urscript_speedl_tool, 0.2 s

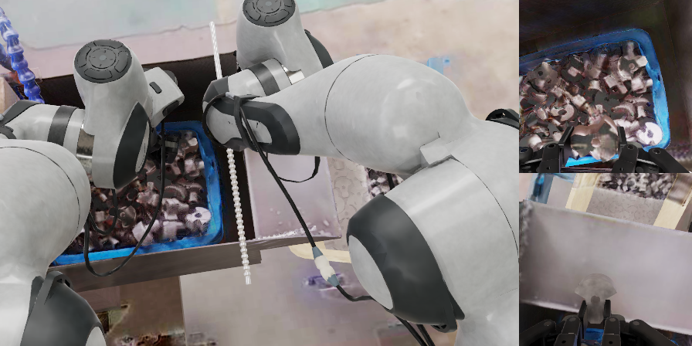R 9 1074 475, 0 100 -1, 32 -1 -95, 20. L -200 1048 384, -3 100 0, 99 3 -10, 50. Camera 1855, 0 95 33, 100 0 0

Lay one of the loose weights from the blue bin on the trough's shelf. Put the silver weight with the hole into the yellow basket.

speedl(in_tool([-0.001, 0.000, -0.001, 0.00, 0.00, 0.00]), a=5) # right
rq_move(255) # right
speedl(in_tool([0.003, 0.000, -0.004, 0.02, -0.01, 0.00]), a=5) # left
rq_move(228) # left
